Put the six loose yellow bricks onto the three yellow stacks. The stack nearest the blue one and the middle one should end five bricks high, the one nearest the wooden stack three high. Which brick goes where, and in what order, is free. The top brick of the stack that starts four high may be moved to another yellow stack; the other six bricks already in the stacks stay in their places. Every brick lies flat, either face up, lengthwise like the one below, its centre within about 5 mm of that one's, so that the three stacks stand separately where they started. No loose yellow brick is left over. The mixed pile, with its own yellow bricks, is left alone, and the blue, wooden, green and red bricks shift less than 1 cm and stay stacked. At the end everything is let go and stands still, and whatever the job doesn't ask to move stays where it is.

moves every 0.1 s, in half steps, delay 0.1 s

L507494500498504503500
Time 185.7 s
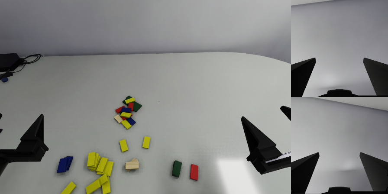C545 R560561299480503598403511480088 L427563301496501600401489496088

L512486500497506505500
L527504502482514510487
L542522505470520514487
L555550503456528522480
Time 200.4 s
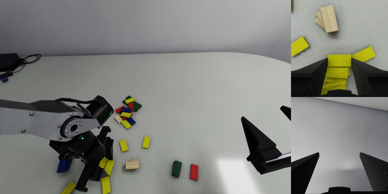C545 R560561299480503598403511480088 L469616289518598498484501401041

hold
hold
L500500500500500500514
L500500500500500500514
L500500500500500500509
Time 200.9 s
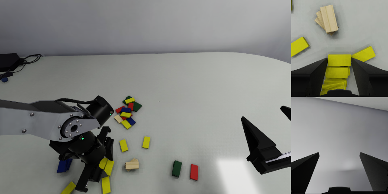C545 R560561299480503598403511480088 L469616289518598498484501401048

hold
L500494500
L498490499500502500500
L500484493500520500500
L500478486498536499500
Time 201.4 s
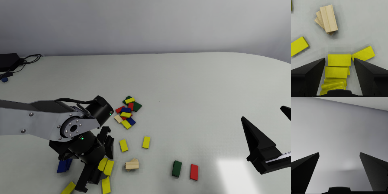C545 R560561299480503598403511480088 L468615289518598497481501402052

L503478480498554499492
L505480477497568498492
L506488471497578498487
L505494470498582496491
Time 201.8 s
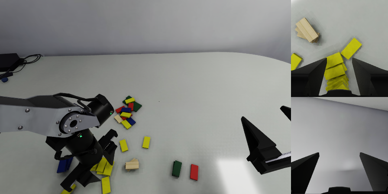C545 R560561299480503598403511480088 L468612284515598490441500419044

L503502469497576498492
L502504471496568500500
L502502478496550500500
L501502487497534501500
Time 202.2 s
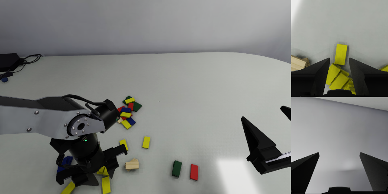C545 R560561299480503598403511480088 L468613278509598481408501460035

L501500494499516502500
L502498497
hold
hold
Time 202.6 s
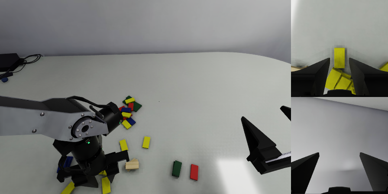C545 R560561299480503598403511480088 L468613277507598480405501470035

hold
hold
hold
hold
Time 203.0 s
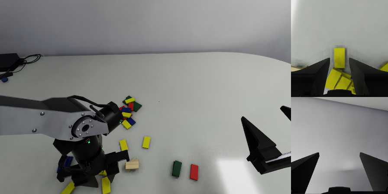C545 R560561299480503598403511480088 L468613277507598480405500470035

L500504500
L500508500
L499514502
L499518502
L500522500
L498522499
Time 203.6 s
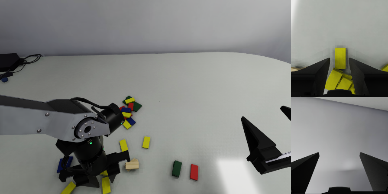C545 R560561299480503598403511480088 L468615277506598480405500470035

L498518499
L498514499
L499510502
L500506500
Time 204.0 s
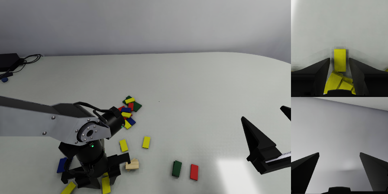C545 R560561299480503598403511480088 L468618277506598479405500470035

hold
hold
hold
L499502502501500498475
L499502502501500498475
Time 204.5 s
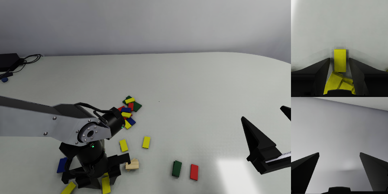C545 R560561299480503598403511480088 L468618277506598480405500470024

L500500500500498500487
L500500500500500500491
L499496497500500500491
L499490494500498500491
L499482494
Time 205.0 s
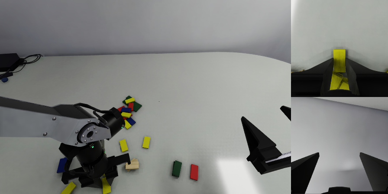C545 R560561299480503598403511480088 L468618277507598480405500470020

L499474497
L501470498
L503468502501502498490
L503476518501520498490
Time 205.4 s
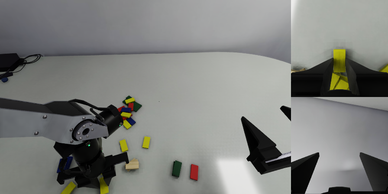C545 R560561299480503598403511480088 L468613277506598480405500470020

L503482533500536500490
L504494547499544502490
L502502553499550502490
L502504546499540502490
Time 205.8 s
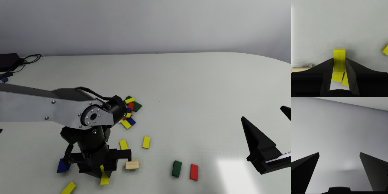C545 R560561299480503598403511480088 L468612282501598479400501499020

L501504536499528502490
L500500519500514500490
L500498507
hold
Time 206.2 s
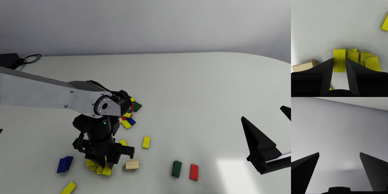C545 R560561299480503598403511480088 L468613288497598479401501516020

hold
hold
hold
hold
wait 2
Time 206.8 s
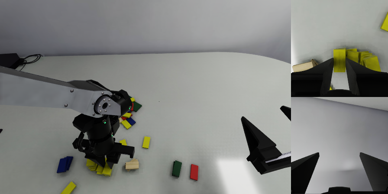C545 R560561299480503598403511480088 L468613288497598479401501516020

hold
L499502502
L497506501
L499508502
L500508500
L500508500
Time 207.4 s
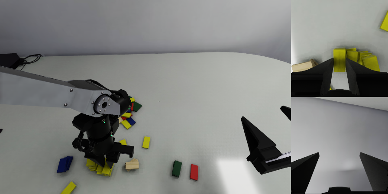C545 R560561299480503598403511480088 L468613288497598478401501516020

L500508500
L500506500
L500506500
L500504500
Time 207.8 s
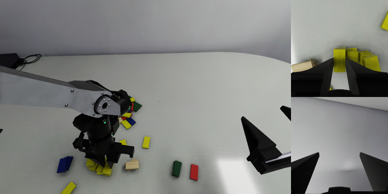C545 R560561299480503598403511480088 L468613288497598479401501516020

L500504500
hold
hold
hold
hold
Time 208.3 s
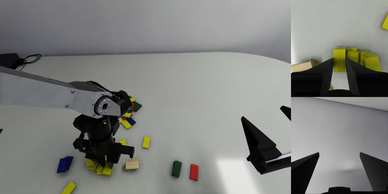C545 R560561299480503598403511480088 L468614288497598479401501516020

hold
L500500500500500500514
L500502500500500500514
L500500500500500500509
hold
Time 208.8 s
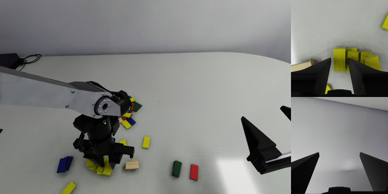C545 R560561299480503598403511480088 L468614288498598479401501516031

L500494500
L500490500
L500484500
L498476499
L485476493500480500500
L471480487500462500500
